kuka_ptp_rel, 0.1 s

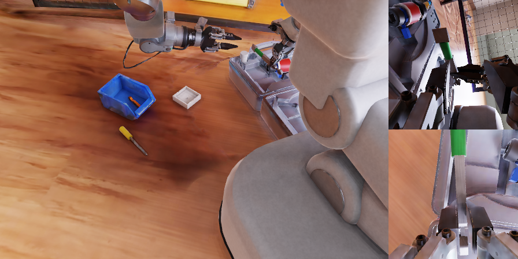R joints 25 61 -111 117 130 16 50, 352 -107 200, 37 7 -93, 18 -98 0, 9. L joints 2 -69 90 -36 -104 30 80, 445 -14 252, -27 -94 -20, -28 -12 95, 35. Camera -350 484 867, 60 -26 -75, -40 -92 0

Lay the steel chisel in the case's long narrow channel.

R: PTP_REL {A1 -2.03, A2 0.64, A3 2.31, A4 -3.71, A5 2.70, A6 -1.81, A7 -0.10}
R: GRIP(0.0)
L: PTP_REL {A1 -0.38, A2 0.42, A3 0.00, A4 0.19, A5 0.06, A6 -0.07, A7 -0.22}
